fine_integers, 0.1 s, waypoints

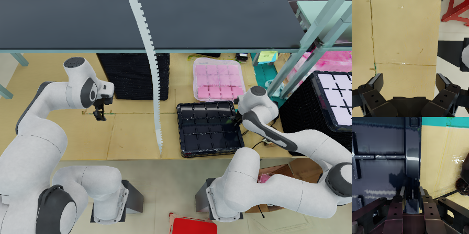R 381 -431 89, 0 0 -100, 7 -100 0, 20. L 332 299 320, -1 -2 -100, -100 -1 1, 85. Camera -156 -26 1135, 49 -2 -87, -2 -100 1
38114,-43089,8907,-31378,-1074,18,1966,33155,29850,32034,22188,-21897,122,8487

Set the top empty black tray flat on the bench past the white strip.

38358,-41495,8778,-31375,-1121,6,5,33153,29849,32031,22187,-21897,121,8487
